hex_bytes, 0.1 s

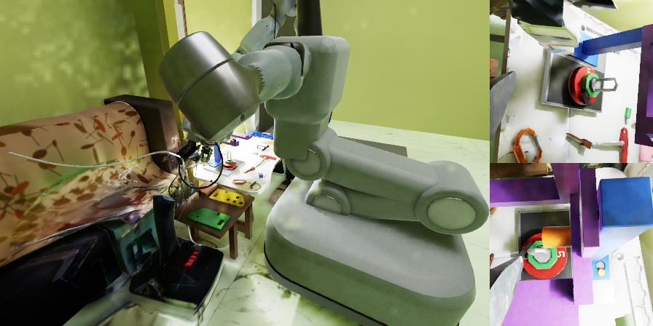R -116 350 1085, -26 88 -40, -85 -1 53, 86. L -149 379 854, -20 60 78, 26 -73 63, 91. Camera 567, 0 46 89, 100 1 0

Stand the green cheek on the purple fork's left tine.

8008008008008008002637EF7BF7EE8197F97FE1D8
